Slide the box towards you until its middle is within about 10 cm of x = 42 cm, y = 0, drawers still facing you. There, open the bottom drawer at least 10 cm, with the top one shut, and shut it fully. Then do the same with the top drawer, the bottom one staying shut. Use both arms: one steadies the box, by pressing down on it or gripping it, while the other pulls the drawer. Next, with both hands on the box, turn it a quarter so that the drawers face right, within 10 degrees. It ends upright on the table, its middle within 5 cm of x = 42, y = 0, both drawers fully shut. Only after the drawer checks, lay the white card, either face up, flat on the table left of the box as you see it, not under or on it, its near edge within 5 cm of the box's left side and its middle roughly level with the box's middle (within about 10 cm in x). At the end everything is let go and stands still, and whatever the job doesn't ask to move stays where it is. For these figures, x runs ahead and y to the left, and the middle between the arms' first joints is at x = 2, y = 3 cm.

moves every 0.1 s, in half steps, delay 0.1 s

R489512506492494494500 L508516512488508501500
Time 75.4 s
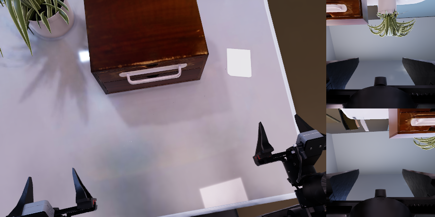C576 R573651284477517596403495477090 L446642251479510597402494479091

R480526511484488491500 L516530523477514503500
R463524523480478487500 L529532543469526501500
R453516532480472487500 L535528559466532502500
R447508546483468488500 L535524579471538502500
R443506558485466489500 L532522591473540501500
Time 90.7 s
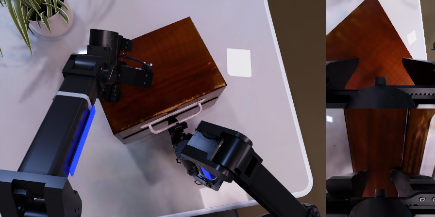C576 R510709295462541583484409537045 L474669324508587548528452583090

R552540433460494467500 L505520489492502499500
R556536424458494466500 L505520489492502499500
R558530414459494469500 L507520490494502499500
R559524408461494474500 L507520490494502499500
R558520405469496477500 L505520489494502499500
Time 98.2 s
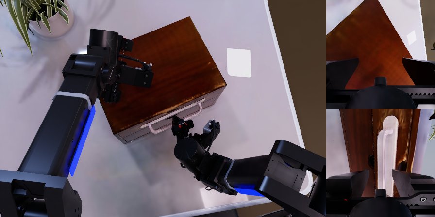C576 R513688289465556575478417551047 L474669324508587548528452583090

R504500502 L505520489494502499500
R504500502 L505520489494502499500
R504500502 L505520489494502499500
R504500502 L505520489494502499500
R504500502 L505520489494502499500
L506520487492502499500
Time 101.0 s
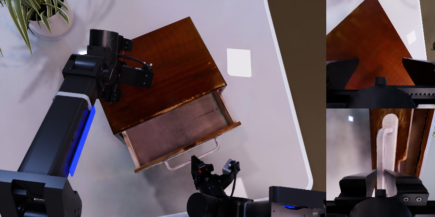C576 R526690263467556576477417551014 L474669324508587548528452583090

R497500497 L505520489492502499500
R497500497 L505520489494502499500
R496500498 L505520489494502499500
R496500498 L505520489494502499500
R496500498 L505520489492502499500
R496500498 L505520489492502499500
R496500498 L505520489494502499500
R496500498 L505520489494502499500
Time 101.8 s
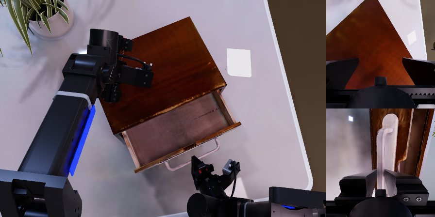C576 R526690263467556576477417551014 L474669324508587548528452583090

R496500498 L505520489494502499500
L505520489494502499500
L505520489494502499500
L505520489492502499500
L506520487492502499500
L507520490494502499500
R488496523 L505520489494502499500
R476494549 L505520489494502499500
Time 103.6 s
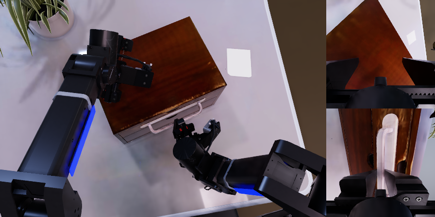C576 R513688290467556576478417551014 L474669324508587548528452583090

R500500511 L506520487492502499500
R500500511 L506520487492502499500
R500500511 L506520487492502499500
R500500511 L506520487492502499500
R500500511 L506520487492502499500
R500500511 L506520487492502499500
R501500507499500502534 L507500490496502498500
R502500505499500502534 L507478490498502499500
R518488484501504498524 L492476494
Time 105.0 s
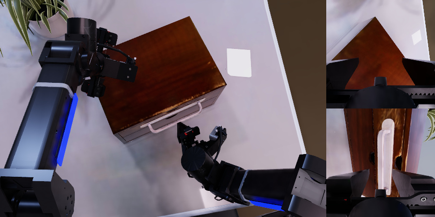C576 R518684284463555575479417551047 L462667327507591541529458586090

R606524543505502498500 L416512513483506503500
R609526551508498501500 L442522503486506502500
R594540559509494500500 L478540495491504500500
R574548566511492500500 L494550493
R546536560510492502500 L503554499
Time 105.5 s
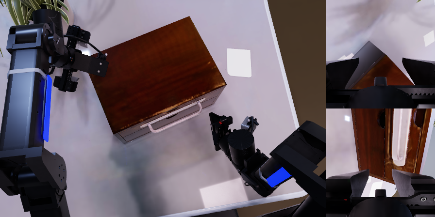C576 R542693295463554576479416549047 L445675328506595530530470591090

R531522549508496501500 L504546506506504501500
R511512540 L505536509507504499500
R502508534 L506532505504502500500
R501506522500502496500 L509520484498502499500
R510506513500502496500 L514512463490502498500
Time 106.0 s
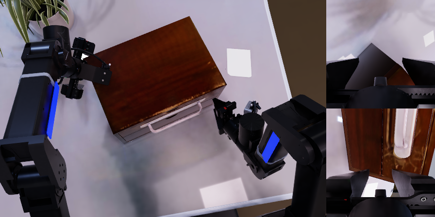C576 R544696306459548577480412543047 L444687328506594533530467590091

R514496522507500499500 L521512428475498493500
R516488533513496501500 L530516397463492486500
R521492542514490502500 L535514382462484481500
R521494551514486502500 L539512377465480480500
R516498557515480505500 L547508374468474479500
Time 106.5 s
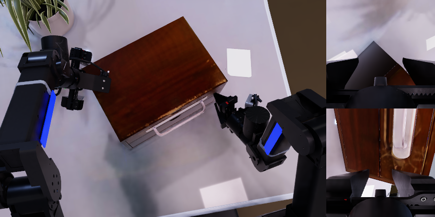C576 R545696311452544576478410538047 L445687317506596527518473594092

R512502558515476507500 L552504374468470479500
R505502557513474506500 L560500376470466480500
R498506554510472507500 L565492384471466481500
R488508552509470509500 L570490393476464480500
R479508547509468510500 L573488401480464482500
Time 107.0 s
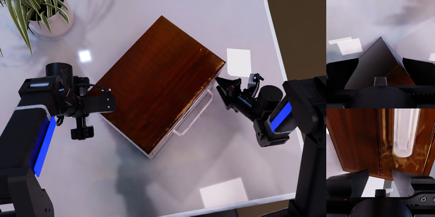C576 R547697325436533569478406525047 L451686294508599515487487598092

R469506545509468510500 L577488410487464481500
R462506542508466512500 L580486419494462480500
R453506536507466514500 L586484431499462478500
R449506532507464514500 L588484441501462478500
R442506527504464515500 L592482445499462478500
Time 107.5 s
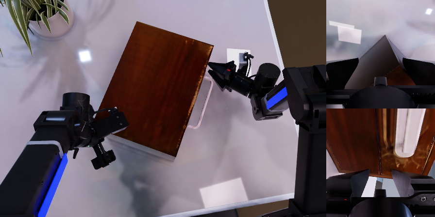C576 R540698338419520554483402511047 L462686274509599512453494588092

R435506523503464517500 L594480446499462478500
R427508516502464516500 L596480451499462478500
R422506509502462516500 L597480454499460478500
R420506502500462515500 L597480469502462477500
R423508496498462514500 L596480481504464476500
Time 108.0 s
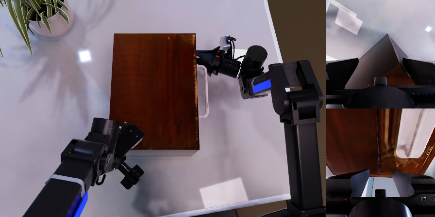C576 R528697348406506535494400501047 L477684261510599513426498567092

R431510489497466512500 L585478496506470476500
R437512483496470509500 L579476505508476477500
R447512476495474506500 L569476511509484480500
R452512474495478506500 L565476516511490481500
R465512471496482505500 L552476521513496482500
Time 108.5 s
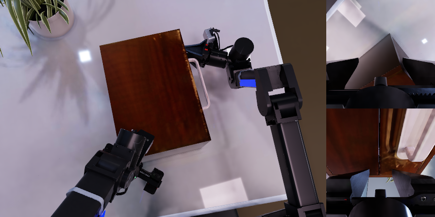C576 R518697351402497520502400499047 L487684256509599514412502547092

R472512470496486500500 L544476524513502482500
R474512469494486499500 L540476524512506483500
R474512469494486499500 L540478524512508483500
R474512471494486499500 L540478524512508483500
R474512471495486498500 L540476524512508483500
R474512471495486498500 L540476524512508483500
R474512471494486499500 L540478524512508483500
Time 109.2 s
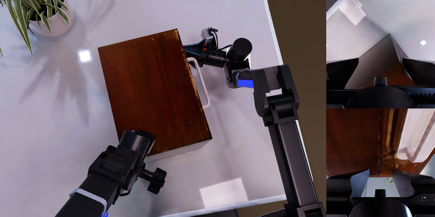C576 R517697351402496519504400499047 L488684255509599514410502544092

R475512472494486499500 L540478524512508483500
R475512472494486499500 L540476524512508483500
R500512480496488500513 L528478521510508487500
R525512489496492500513 L517480516509508491500
R557516504495498498507 L498482510507508494500
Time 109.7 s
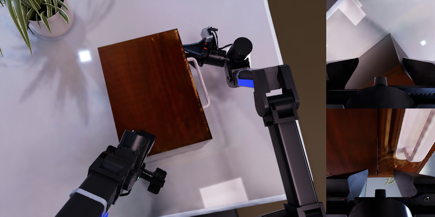C576 R517697351401496517504400498055 L488684255510599514410502544092

R588516524495506498500 L481486504505506502500
R598518531508506488500 L463488499503504508500
R592520524521500478500 L451490491501502512500
R578520511535488465500 L447484492503502508500
R570518505545482459500 L448478494505502504500
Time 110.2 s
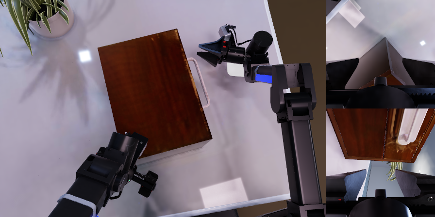C576 R534700354401505514494401492059 L482683253508599513411501546091

R571526497549480454500 L452482494
R576538481548478451500 L458486492
R578548471544478450500 L458496486508508497500
R578550471542478451500 L457502483512512492500
R578540482544478452500 L460510482519520487500
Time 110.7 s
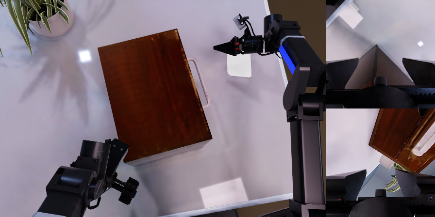C576 R550703355407536506466420451059 L470682249508599514411501546091

R577532489545478452500 L463514484526528481500
R578528493545478452500 L464522482529532478500
R577520499548478451500 L462524481531532479500
R575520503550478452500 L463526479532534482500
R575524503550478452500 L463528479532534482500
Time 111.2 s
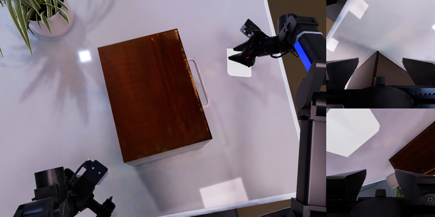C576 R566710353424565510455460420059 L460690240527593525420508560091

R561524505540482459500 L461528478534534482500
R548526506533486466500 L462526477534534482500
R524540506517492481500 L462526477534534482500
R510554507506498492500 L461528474533534484500
R499564502 L466524474531532485500
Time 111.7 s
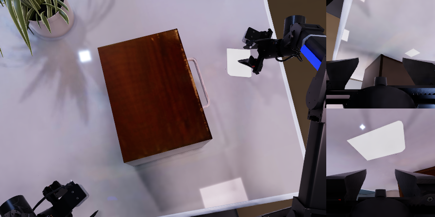C576 R575715356440577522460495408059 L450699232549580534435508575091

R495570496 L473520473526528485500
R503558488493502497500 L481514478521524487500
R513548482489504495500 L487508481517520490500
R523544473485504493500 L493502486512514492500
R528546467482506492500 L499500488508508492500
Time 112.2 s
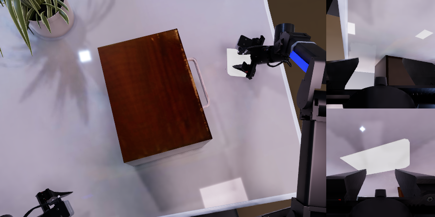C576 R574727355442579521461495408059 L442705226562569537449500586091

R525536469484504493500 L502496495504506495500
R521534472486504492500 L505492498
R521534472486504492500 L505490498
R521534472486506492500 L505492498
R521534472486506492500 L504492500
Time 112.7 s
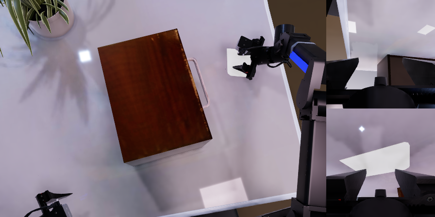C576 R574728355441578520461495408059 L442706225564567537451499587091

R523534473486506492500 L504492500
R523532473484506491500 L504492500
R521532472484506491500 L504492500
R521534472484506491500 L503492499
R521534472484506491500 L504492500
R523534473484506491500 L504492500
R523534473484506491500 L505492498
R523534473484506491500 L505492498
R523534473484506491500 L504492500
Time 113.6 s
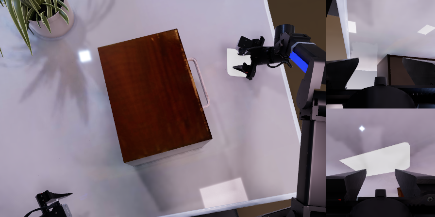C576 R574728355441578520461495408059 L442706225564567537451499587091

R523534473484506491500 L504492500
R521534472484506491500 L504492500
R521534472486506492500 L504492500
R523534473486506492500 L504492500
R523534473484506491500 L503492499
R523532473484506491500 L503494499
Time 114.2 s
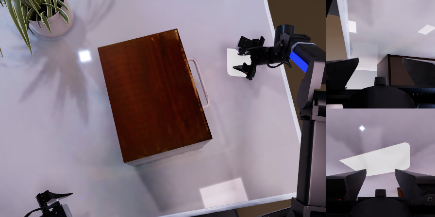C576 R574728355441578521461495408059 L442706225565567537451499587091

R521534472484506491500 L503496499
R521534472484506491500
R523534473484506491500
R523534473484506491500
R521534472484506491500
R521534472484506491500
R523534473484506491500
R523534473484506491500
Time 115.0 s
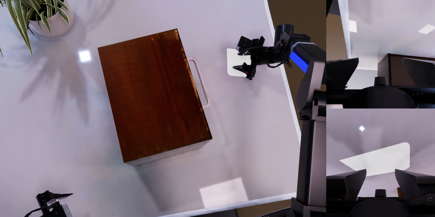C576 R574728355441578520461495408059 L442705225565566536452499588091

R521534472484506491500
R519536452483500490500
R520540430481496489500
R520540426480498491500
R520538430480502491500
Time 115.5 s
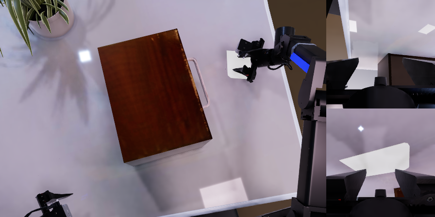C576 R574728352441578519464495407059 L442705225565566536452499588091

R519538428480504491500
R522538422481504489500
R521536419481504489500
R523536418481506489500
R522536416480504491500
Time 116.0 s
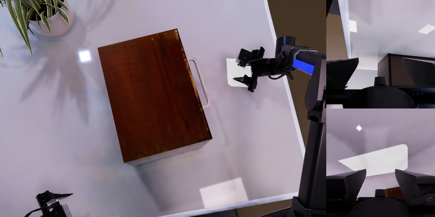C576 R573728343440578518465496406059 L442705225565566536452499588091

R523534414480504491500
R521534409481504489500
R522534407481504489500
R522532407481504489500
R523532405481504489500
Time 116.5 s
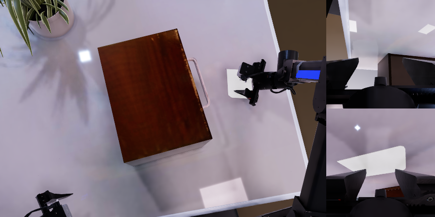C576 R574728330439577518466496406060 L442705225565566536452499588091

R522530402481504489500
R522530402481504489500
R522530402482504487500
R520528402482502487500
R521528400480502487500
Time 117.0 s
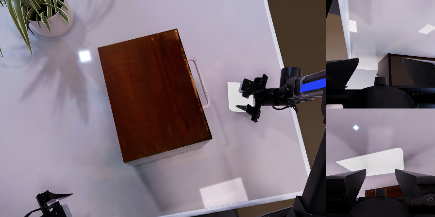C576 R574728316439577518467496406060 L442705225565566536452499588091

R521528400479504488500
R521526400481504489500
R521526400479502488500
R521526400480502487500
R521526398480502487500
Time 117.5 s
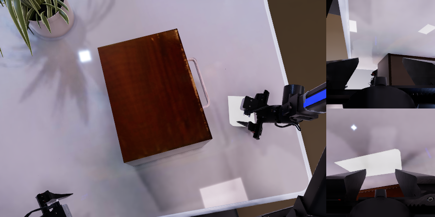C576 R574728302439577517469496405060 L442705225565566537452499588091

R523524394480502487500
R523524394480500487500
R521522393479494488500
R519522393479488488500
R519520393479482488500
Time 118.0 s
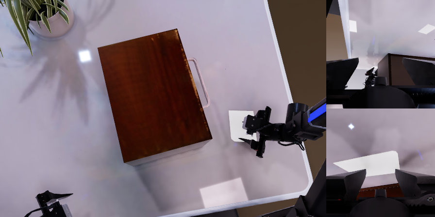C576 R575728287438577516473497404060 L442705225565566537452499588091

R520520395476480489500
R521518400476480489500
R521518400477480488500
R521518400479480488500
R521516404479480488500
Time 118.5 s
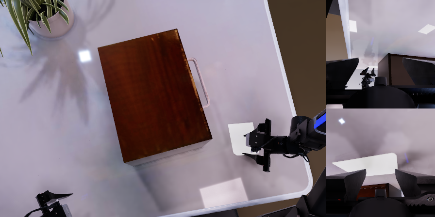C576 R576728274435575507487498401060 L442705225565566537452499588091

R524516406479480488500
R524516408480478487500
R524516408480478487500
R525516410480476487500
R525514408480474487500
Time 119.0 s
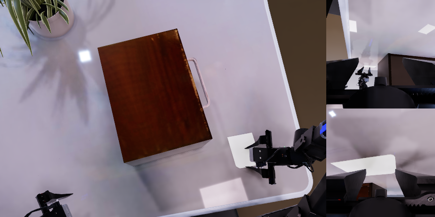C576 R577728263432574500498498400060 L442705225565566537452499588091

R525514408481474485500
R528516407482474486500
R528516407482472487500
R526516426481482485500
R525516443481492483500
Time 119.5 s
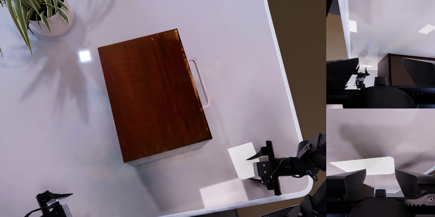C576 R578728254431572495509501400060 L442705225565566537452499588091

R525516454481494483500
R522516455481494483500
R521516457481492483500
R522516460481492483500
R522516460481490483500
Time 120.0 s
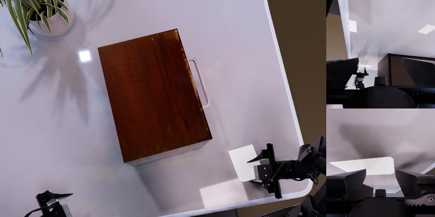C576 R579728252431572495508502400060 L442705225565566537452499588091

R521516459480490482500
R521516459480492482500
R522516460480492482500
R502510475480498491500
R483502488478504499500
R472504490481498503500
R470508489485490504500
R472512485487492499500
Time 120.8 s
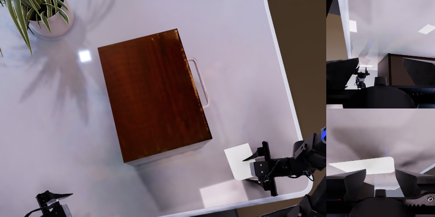C576 R574727254428568492509498400060 L442705225565566537452499588091

R471514481488496492500
R472514474487498490500
R475514472488498488500
R478514471487498485500
R481514470487498485500
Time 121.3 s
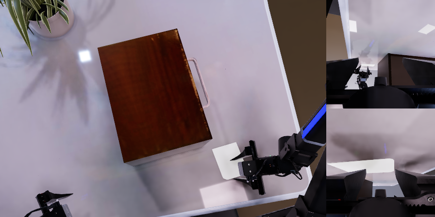C576 R563728254425565491512499401060 L442705225565566537452499588091

R483514470487500485500
R484514471487500485500
R484514471487500485500
R486512472487502485500
R487512475487502485500
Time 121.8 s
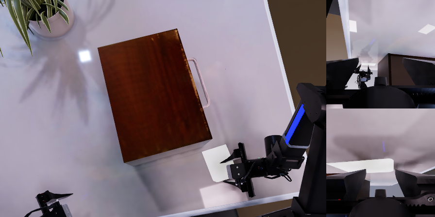C576 R555727251425565489514499401060 L442705225565566537452499588091

R489512475489502486500
R489512475489504486500
R489512475489504486500
R488512477489504486500
R489512480488506488500
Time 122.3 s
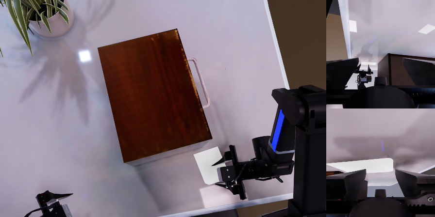C576 R548727249426566487515498401060 L442705225565566537452499588091

R489512480490506489500
R487512479490506489500
R487512479490506487500
R489512480490506489500
R488512482490508489500
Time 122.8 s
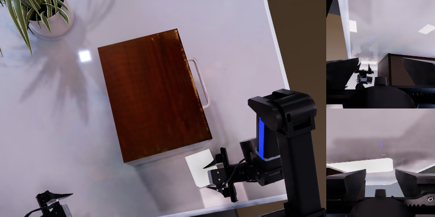C576 R540727247425565486516497401060 L442705225565566537452499588091

R487512481490508489500
R485512480491508490500
R484514482491508490500
R482514481490508489500
R481514483490508489500
